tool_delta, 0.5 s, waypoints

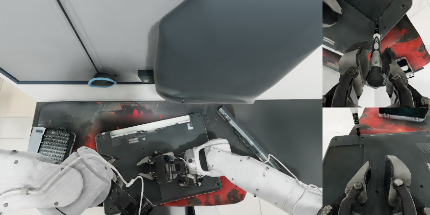R -72 708 41, -98 16 -13, -13 -1 99, 20. L -142 606 -5, -2 100 -3, -65 -3 -76, 16. Camera 760, -1 94 33, 100 1 0

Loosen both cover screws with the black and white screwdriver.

R497500498500499500501 L499498500500499543484
